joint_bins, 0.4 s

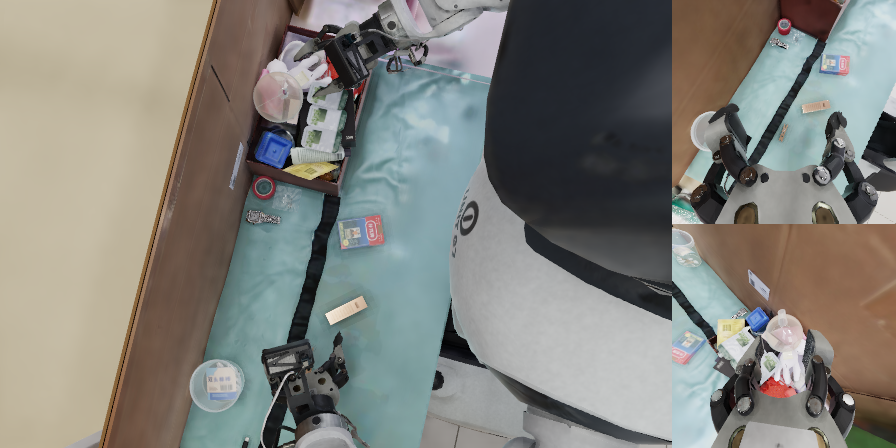R joints -121 -37 97 -121 -71 -17 5, 370 -239 247, 74 54 -41, 67 -67 33, 57. L joints 113 -45 -83 -117 67 -35 -20, 275 181 172, 38 -66 -65, -87 -50 0, 107. Camera 233 123 1148, 4 -15 -99, -97 -24 0

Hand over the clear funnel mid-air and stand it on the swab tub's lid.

134 127 122 129 127 129 130 117 128 128 128 128 128 128 128 229
